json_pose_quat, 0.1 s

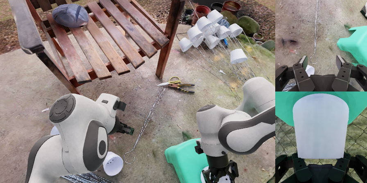R -180 -124 264, -84 15 -52, -18 -98 -1, 61. L 190 135 353, -5 -33 -94, -73 -63 26, 62. Camera 18 156 969, 42 -22 -88, -45 -89 0
{"right": {"position": [-0.180, -0.124, 0.264], "rotation": [0.046, -0.869, 0.075, 0.488], "gripper": 0.061}, "left": {"position": [0.190, 0.135, 0.353], "rotation": [0.164, 0.901, -0.398, 0.047], "gripper": 0.062}}

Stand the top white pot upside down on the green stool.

{"right": {"position": [-0.183, -0.121, 0.258], "rotation": [0.044, -0.867, 0.077, 0.489]}, "left": {"position": [0.189, 0.135, 0.352], "rotation": [0.166, 0.902, -0.396, 0.044]}}
